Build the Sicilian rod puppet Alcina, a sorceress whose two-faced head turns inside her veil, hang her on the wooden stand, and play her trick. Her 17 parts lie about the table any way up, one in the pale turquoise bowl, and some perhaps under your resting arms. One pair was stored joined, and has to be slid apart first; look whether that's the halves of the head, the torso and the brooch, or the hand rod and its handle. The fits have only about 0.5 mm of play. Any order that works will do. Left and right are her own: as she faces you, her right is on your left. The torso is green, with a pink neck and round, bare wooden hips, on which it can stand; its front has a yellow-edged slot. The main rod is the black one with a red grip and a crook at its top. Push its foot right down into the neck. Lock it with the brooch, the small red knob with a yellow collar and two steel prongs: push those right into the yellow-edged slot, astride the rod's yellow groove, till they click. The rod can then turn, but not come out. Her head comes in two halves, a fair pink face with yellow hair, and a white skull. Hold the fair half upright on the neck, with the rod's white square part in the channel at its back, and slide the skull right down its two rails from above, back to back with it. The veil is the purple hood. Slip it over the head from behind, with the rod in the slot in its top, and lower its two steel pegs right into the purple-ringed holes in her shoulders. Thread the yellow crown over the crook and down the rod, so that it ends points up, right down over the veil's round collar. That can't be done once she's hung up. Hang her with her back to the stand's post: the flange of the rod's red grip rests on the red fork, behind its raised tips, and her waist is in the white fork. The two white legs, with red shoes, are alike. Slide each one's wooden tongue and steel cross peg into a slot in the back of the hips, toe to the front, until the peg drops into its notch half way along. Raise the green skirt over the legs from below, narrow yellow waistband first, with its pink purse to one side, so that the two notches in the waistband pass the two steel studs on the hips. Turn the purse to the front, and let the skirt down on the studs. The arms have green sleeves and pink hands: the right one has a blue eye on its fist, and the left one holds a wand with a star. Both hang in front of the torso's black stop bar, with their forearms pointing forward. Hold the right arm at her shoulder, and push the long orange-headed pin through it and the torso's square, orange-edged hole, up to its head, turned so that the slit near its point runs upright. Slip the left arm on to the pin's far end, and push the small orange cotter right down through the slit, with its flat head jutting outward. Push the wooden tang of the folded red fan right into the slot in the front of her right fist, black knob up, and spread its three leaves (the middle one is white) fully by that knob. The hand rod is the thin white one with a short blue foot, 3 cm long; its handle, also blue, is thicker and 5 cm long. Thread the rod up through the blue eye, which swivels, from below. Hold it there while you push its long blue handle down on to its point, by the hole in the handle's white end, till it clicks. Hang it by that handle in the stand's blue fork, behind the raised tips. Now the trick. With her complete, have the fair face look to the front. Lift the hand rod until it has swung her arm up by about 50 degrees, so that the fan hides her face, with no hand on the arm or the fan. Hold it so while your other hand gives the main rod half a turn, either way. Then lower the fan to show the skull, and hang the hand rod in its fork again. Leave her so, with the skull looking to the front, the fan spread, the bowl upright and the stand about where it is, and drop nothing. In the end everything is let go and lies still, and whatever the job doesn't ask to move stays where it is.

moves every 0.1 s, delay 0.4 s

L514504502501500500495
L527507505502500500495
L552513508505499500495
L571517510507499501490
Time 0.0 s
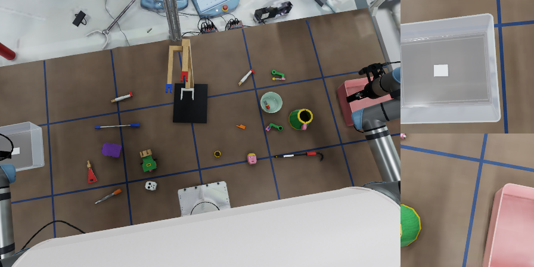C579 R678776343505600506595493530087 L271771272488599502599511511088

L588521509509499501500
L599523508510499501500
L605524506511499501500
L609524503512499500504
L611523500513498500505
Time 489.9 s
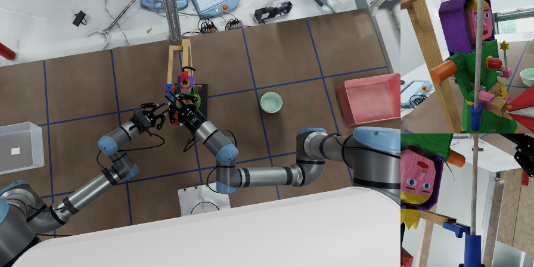C579 R465716327431507572429513431018 L455767330568538563561519423028

R498497502
R498497502498501499490
R499497502
R499497503498500498490
R498497503
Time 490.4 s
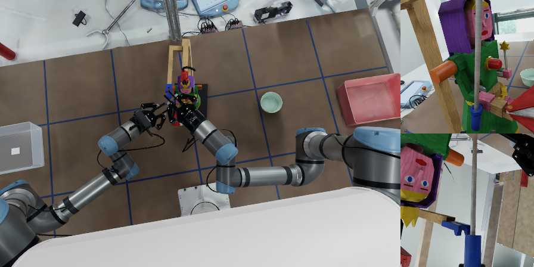C579 R464715327431509572429513431018 L455767330568538563560519423028

R498497503
R498498502
R498498502499500499490
R499498502498500499490
R499497503
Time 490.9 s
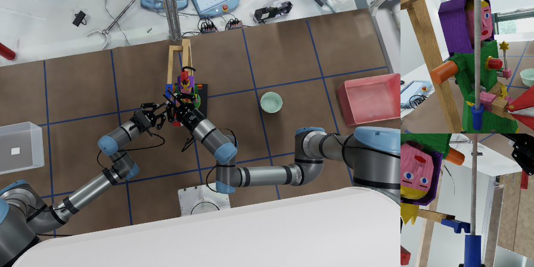C579 R463714328432511572429512431018 L455767330568538563560519423028

R499497503
R499497503498501499490
R498497503
R499497503498501499490
R499498504498500499490
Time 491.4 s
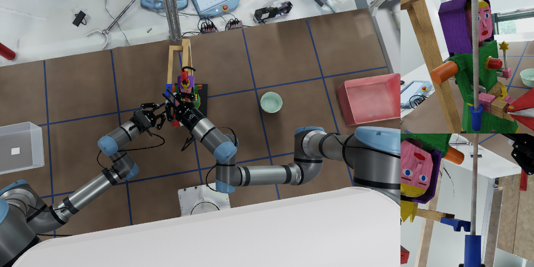C579 R463714328432513572429512431018 L455767330568538563560519423028

R500498504497500499490
R500498505
R500498505497500500490
R500498505
R501499504
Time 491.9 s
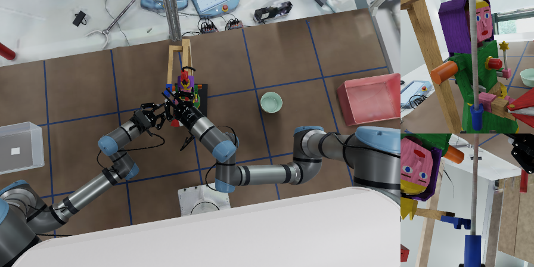C579 R462713329432515572429511431018 L455767330568538563560519423028

R501499504498500500490
R501499504
R501499504498500500490
R500500505497500500490
R500500504
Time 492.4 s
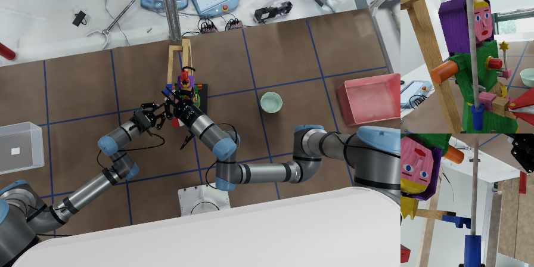C579 R462712330432517572429510430018 L455767330568538563560519423028

R500500505
R500500505
R501500505498500500490
R501500505
R501500505498500500490
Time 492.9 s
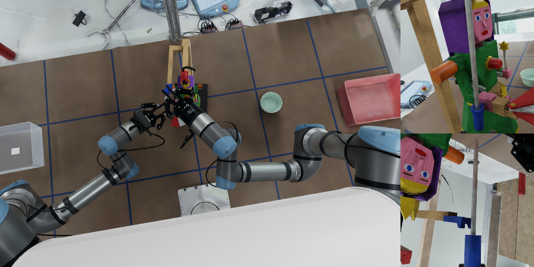C579 R462712331432519571429508430018 L455767330568538563560519423028

R501499504
R500500504498500500490
R500500505
R500500504498500500490
R500500505
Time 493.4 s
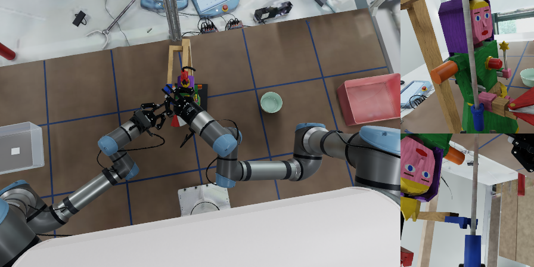C579 R462712332432520571429506430018 L455767330568538563560519423028

R501500505498500500490
R501500504
R501500504498501500490
R501500504
R500500505498501500490
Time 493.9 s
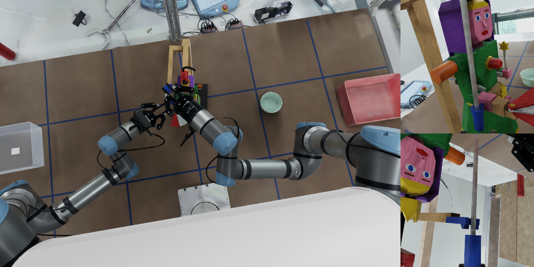C579 R462712333432521570429505430018 L455767330568538563560519423028

R500500505497500500490
R500500505
R500500505
R501499505
R501499505498500500490
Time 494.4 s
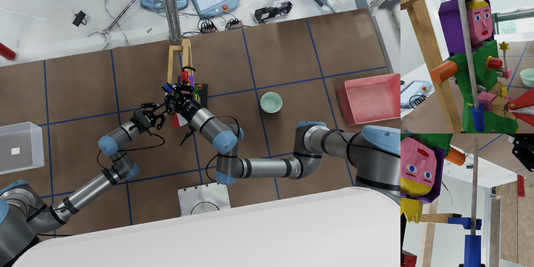C579 R462712334432523570429504430018 L455767330568538563560519423028

R501500505
R501500505
R501500505498500500490
R500500504
R500500504498500500490
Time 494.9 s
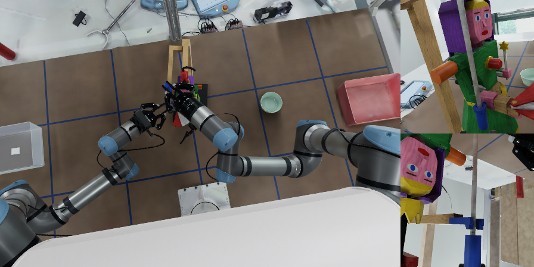C579 R462712335432524569429502430018 L455767330568538563560519423028

R500500504
R500500504
R500500504498500500490
R501501504
R501502503
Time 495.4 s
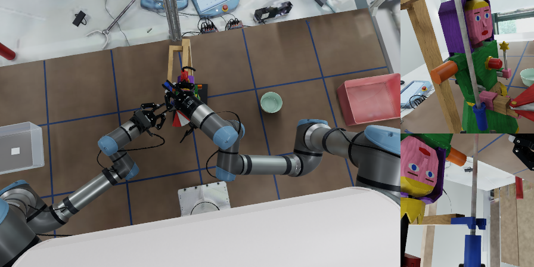C579 R462712336432525569429501430018 L455767330568538563560519423028

R501503503
R501504503501501500490
R501504503
R501505503
R500507503
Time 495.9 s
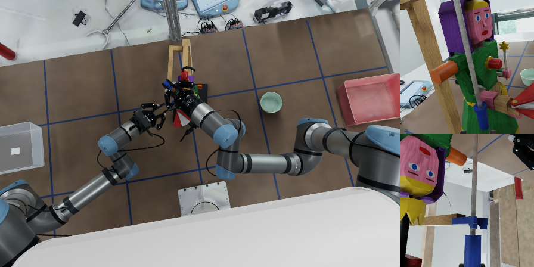C579 R462712337432526568429499429018 L455767330568538563560519423028

R500509502
R500509501
R500509501
R500509501
R500509501
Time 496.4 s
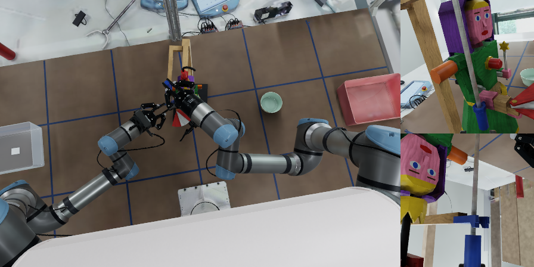C579 R463712337432525569429499430018 L455767330568538563560519423028

R500509501
R500508501
R500508501
R500507501
R500507501
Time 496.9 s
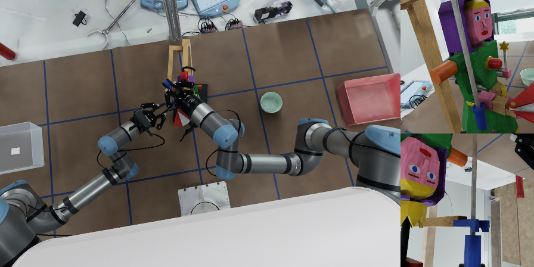C579 R463713337432525569429500430018 L455767330568538563560519423028

R500506501
R500504501
R500502501
hold
hold
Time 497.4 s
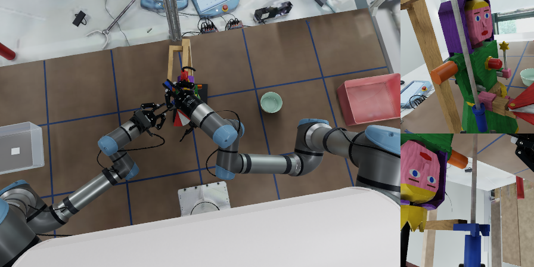C579 R463714338432525569429500430018 L455767330568538563560519423028

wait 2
R500499500
R501498500
R501497500
R501496500
R501495500
R501494499
R501494499
R500493499
R500492499
R499492499
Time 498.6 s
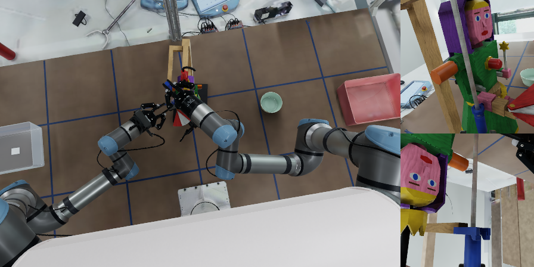C579 R463715338432526569429500430018 L455767330568538563560519423028

R499492499
R500492500
R500492500
R500492500
R500493500
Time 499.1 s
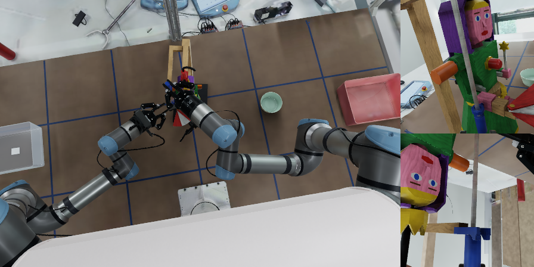C579 R463715338433526569428501430018 L455767330568538563560519423028

R500494500
R500497500
hold
hold
hold
hold
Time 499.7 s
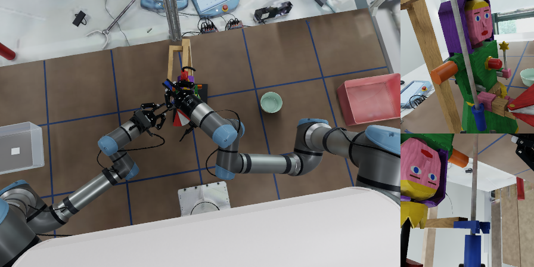C579 R462713338432526569429500430018 L455767330568538563560519423028

hold
R500502500
R500503500
R500504500
R500505500
R500506500
R500507500
R500508500
R500507500
R500507500
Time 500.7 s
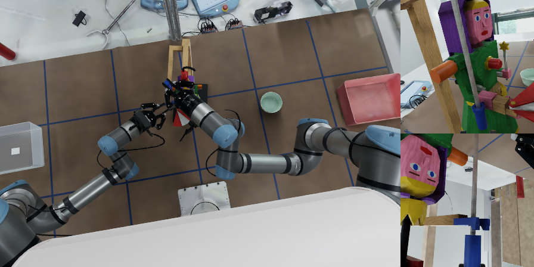C579 R462713338432525569429500430018 L455767330568538563560519423028

R500507500
R500507500
R500507501
R500506501
R500505501
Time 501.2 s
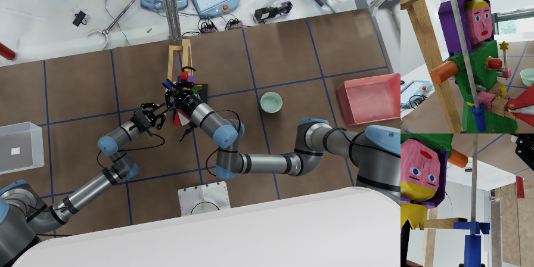C579 R463714338432525569429500430018 L455767330568538563560519423028

R500504500
R500504500
R500503500
R500502500
hold
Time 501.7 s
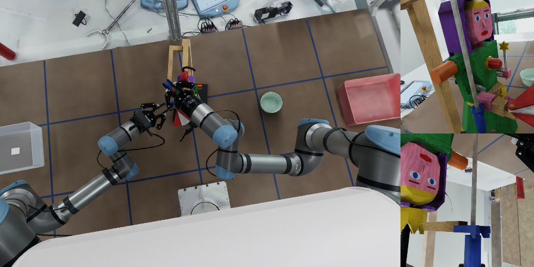C579 R463715338432525569429500430018 L455767330568538563560519423028

hold
R500500500
hold
R500499500
R500498500
R500497499
R500496499
R500495499
R500494499
R499493499
R499493499
R499493499
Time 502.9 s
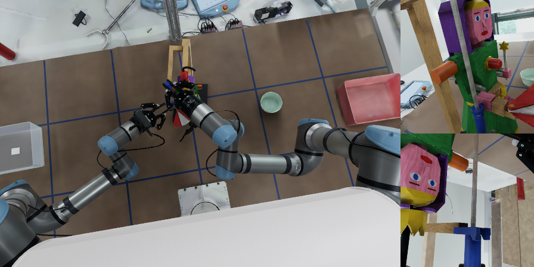C579 R462715338432525569428500430018 L455767330568538563560519423028

R499493499
R500493499
R500493499
R500494499
R500496500
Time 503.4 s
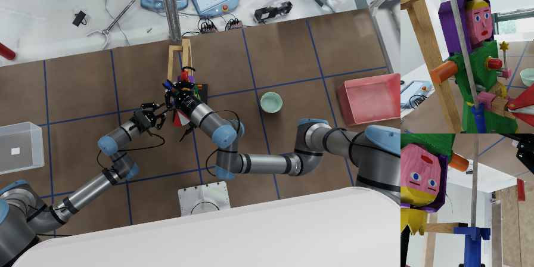C579 R462715338433526569428501430018 L455767330568538563560519423028

hold
hold
hold
hold
hold
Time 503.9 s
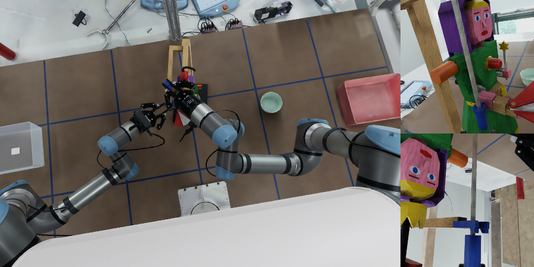C579 R462713337432526569429500430018 L455767330568538563560519423028

hold
R500502500
R500503501
R500504501
R500505501
R500506501
R500507501
R501508501500500500490
R500507501
R500507501
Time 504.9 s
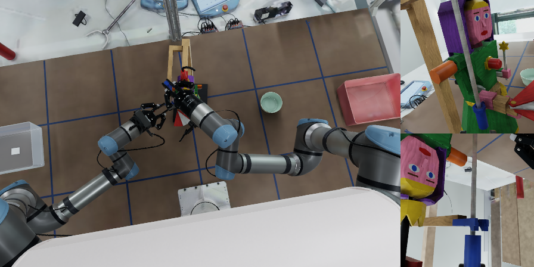C579 R462713337432525569429500430018 L455767330568538563560519423028

R500508501
R500508500
R500507500
R500507500
R500506500
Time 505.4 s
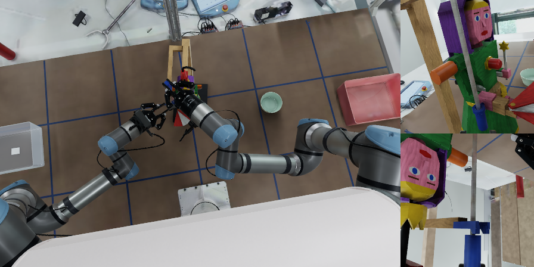C579 R462713338432524569429499430018 L455767330568538563560519423028

R500506500
R500505500
R500503500
hold
R500500500
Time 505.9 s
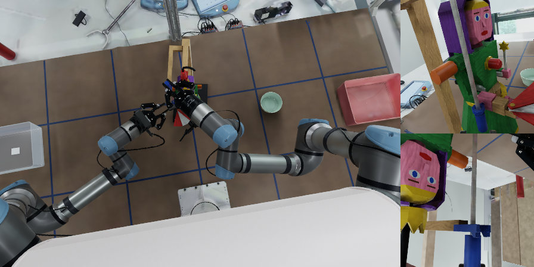C579 R462714338432524569429499430018 L455767330568538563560519423028

hold
R500499500
R501498500
R501497500
R501496499
R501495499
R501495499
R501494500
R500493500
R500492500
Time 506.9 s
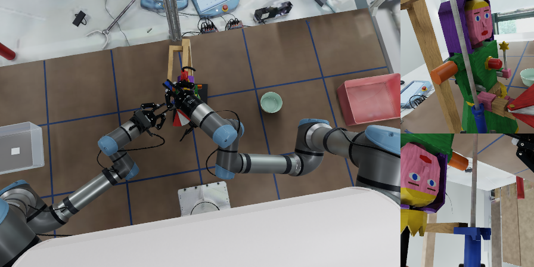C579 R462715338432525569429500430018 L455767330568538563560519423028

R500492500
R500492500
R500492501
R500492501
R500493501
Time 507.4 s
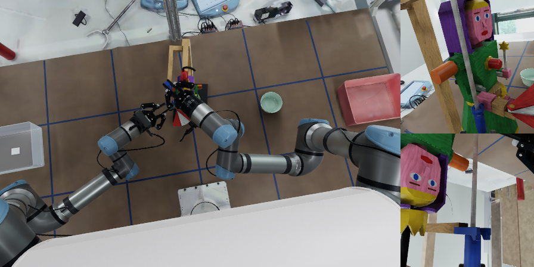C579 R463715338432526569429500430018 L455767330568538563560519423028

R500495500
R500497500
hold
hold
hold
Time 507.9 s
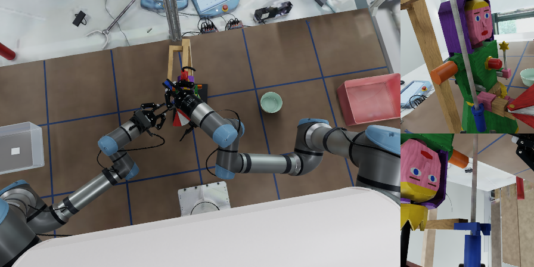C579 R462714338432525569429500430018 L455767330568538563560519423028

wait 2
R500502500
R500503500
R500504500
R500505500
R500506499
R500508500
R500508500
R500508500
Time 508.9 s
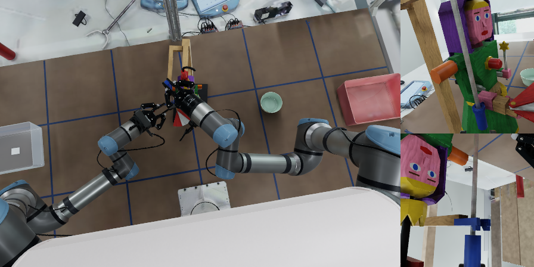C579 R462713338432525569429499430018 L455767330568538563560519423028

R500508500
R500507500
R500507500
R500507500
R500507500
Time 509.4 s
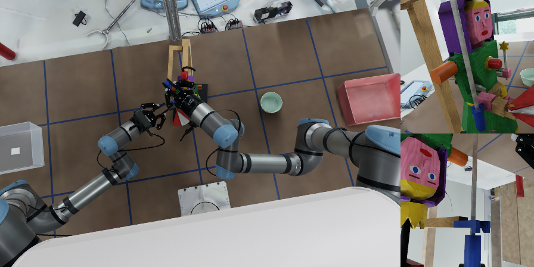C579 R463713338432524569429499430018 L455767330568538563560519423028

R500506500
R500506500
R500505500
R500505500
R500504500
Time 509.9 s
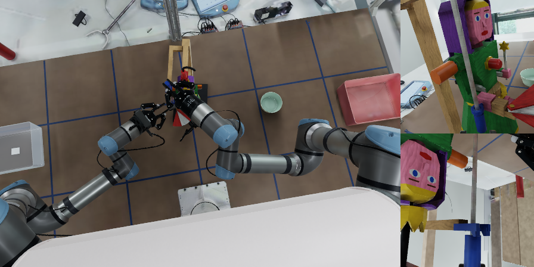C579 R463714338432524569429499430018 L455767330568538563560519423028

R500503500
hold
hold
R500500500
hold
R500499500
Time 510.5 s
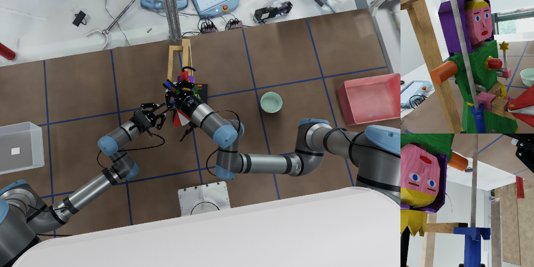C579 R463715338432525569429500430018 L455767330568538563560519423028

R500498500
R500497500
R500496499
R500495499
R501494499
R500493499
R500493499
R500493499
R500493499
R500493500
R500493500
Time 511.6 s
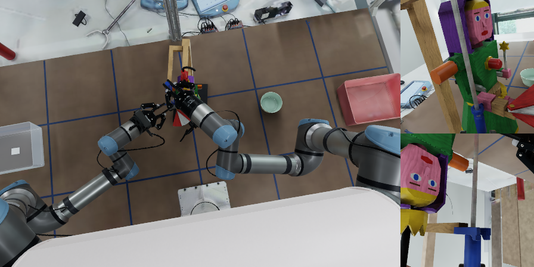C579 R463715338432525569428500430018 L455767330568538563560519423028

R500494500
R500496500
hold
hold
hold
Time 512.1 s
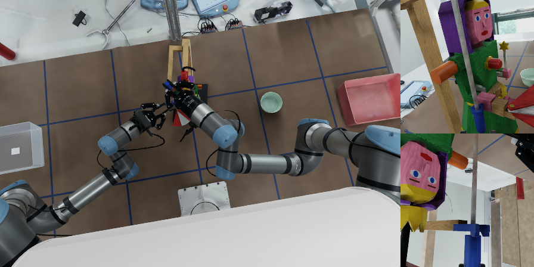C579 R463714337432525569429500430018 L455767330568538563560519423028

hold
hold
R500503500
R500504501
R500504501
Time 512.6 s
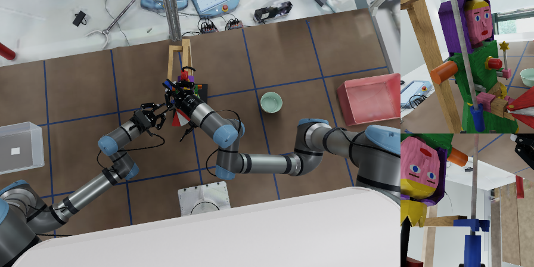C579 R463713337432525569429500430018 L455767330568538563560519423028

R500506501
R500506501
R500508501
R500508501500500498490
R500508501
R500508501
R500508501
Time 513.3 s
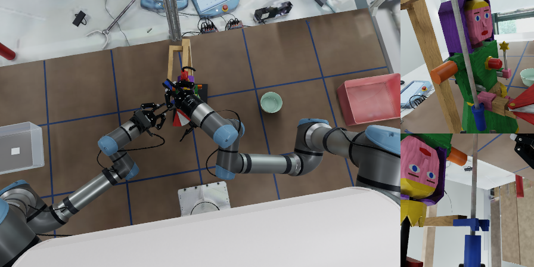C579 R463713337432524569429499430018 L455767330568538563560519423028

R500508501
R500508501499500498490
R500508501
R500507501
R500506501
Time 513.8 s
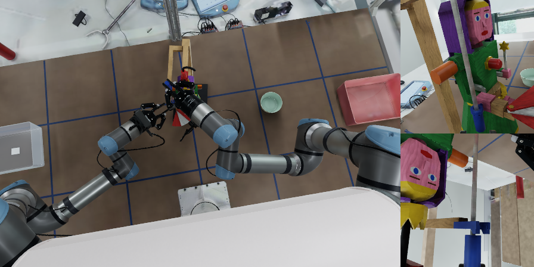C579 R463714338432525569429500430018 L455767330568538563560519423028

R500505501
R500504501
R500504501
R500503501
R501502501
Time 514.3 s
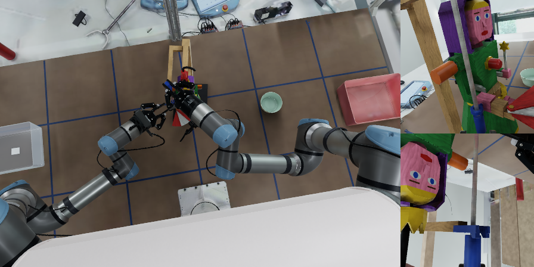C579 R462715338432526569429500430018 L455767330568538563560519423028

R500500500
hold
R500499500
R500498499
R499497499
R499496498
R499495498
R500495498
R500494497
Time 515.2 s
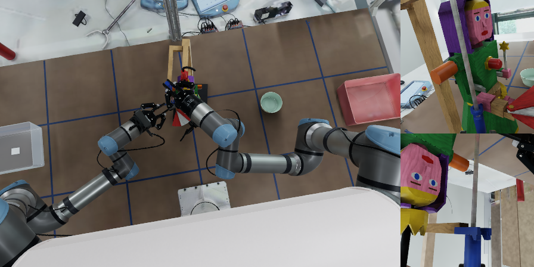C579 R463715338432526569429500430018 L455767330568538563560519423028

R500494497
R500494498
R500494498
R500494498
R500494498
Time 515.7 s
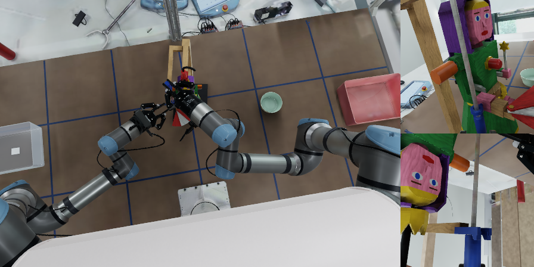C579 R462715338433527569429501430018 L455767330568538563560519423028

R500495499
R499497499
hold
hold
hold
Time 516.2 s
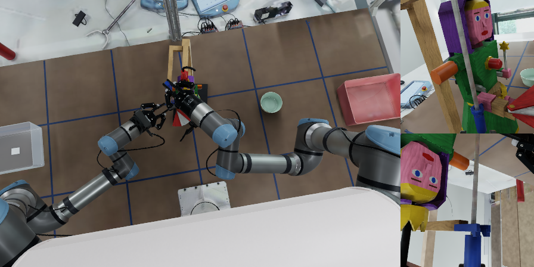C579 R463714338433527569429501430018 L455767330568538563560519423028

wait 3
R500503501
R500504501
R500505501
R500506501
R501505501
R501506501
